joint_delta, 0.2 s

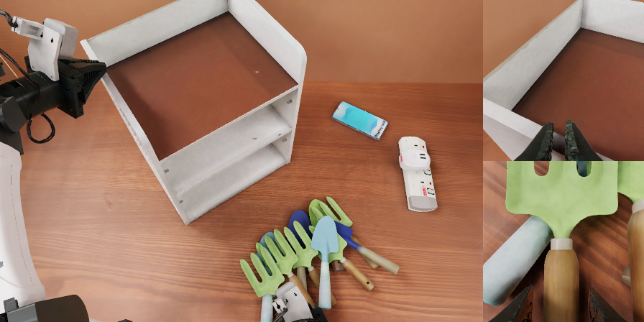R joints 86 66 13 -11 28 44, 98 -59 19, 50 33 -80, 56 -83 1, 36. L joints 20 90 104 -48 46 26, 421 284 414, 80 -46 -39, -50 -86 -1, 7. Camera 4 7 861, 48 5 -87, 4 -100 -3

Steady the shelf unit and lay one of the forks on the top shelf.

R500503501500500502499 L501506502490500502499
